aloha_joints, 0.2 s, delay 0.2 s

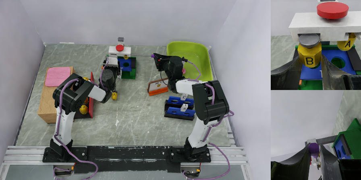R joints 15 105 52 40 3 93, 500 -149 179, 96 20 -21, -22 1 -98, 16. L joints -33 121 54 72 -29 4, 494 90 136, 100 -6 8, -6 -100 -2, 35. Camera -178 0 946, 51 -3 -86, -1 -100 4
[-0.577, 2.117, 0.941, 1.265, -0.507, 0.066, 0.39, 0.257, 1.835, 0.913, 0.695, 0.045, 1.631, 0.18]

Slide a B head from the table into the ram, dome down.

[-0.577, 2.134, 0.943, 1.289, -0.508, 0.063, 0.00, 0.257, 1.835, 0.913, 0.695, 0.045, 1.631, 0.10]
